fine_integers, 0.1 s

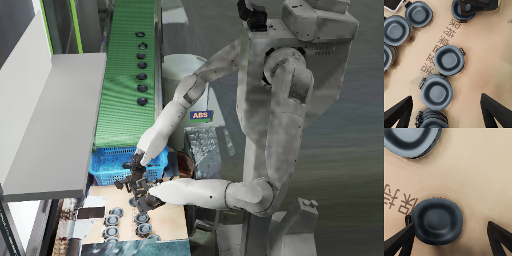R 631 9 34, 21 10 -97, 47 -88 2, 79. L 552 204 145, 29 -41 -87, -84 -54 -2, 73. Base. Head -6 61. Camera 440 1463 1418, -5 -82 -56, -100 7 0
63112,939,3387,-29849,-7571,-3617,7871,55232,20372,14531,24827,-13610,6792,7277,0,0,0,-1002,10567

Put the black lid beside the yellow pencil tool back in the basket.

62984,1435,3476,-29787,-7615,-3619,7948,55206,20362,14515,24825,-13637,6782,7356,0,0,0,-1002,10585
